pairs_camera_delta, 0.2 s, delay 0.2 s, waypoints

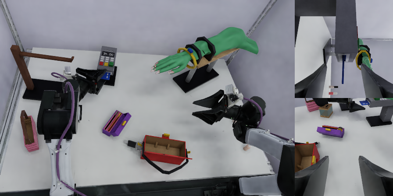R 192 37 835, -96 -28 -5, 19 -77 61, 50. L -199 -101 949, 36 -71 60, 18 -58 -79, 59. Camera 859, 18 -57 -80

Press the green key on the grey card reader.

R: position x=+0 y=+1 z=-1 rotation rx=+0.4 ry=+0.0 rz=-0.1 grip=-1 | L: position x=+21 y=-31 z=+20 rotation rx=+3.7 ry=-9.2 rz=-13.7 grip=+1
